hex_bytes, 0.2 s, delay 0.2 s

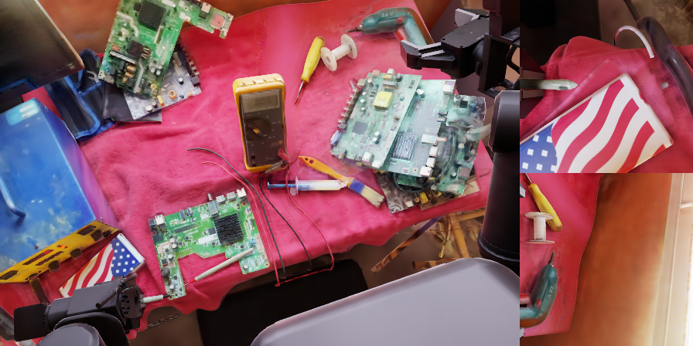R 277 598 410, -44 55 71, 85 0 52, 107. L -224 761 -40, 0 100 0, -18 0 98, 10. Camera 776, 0 97 26, 100 0 0

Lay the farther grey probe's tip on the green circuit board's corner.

8008008008008008000007FC8017FA8098017EACA8
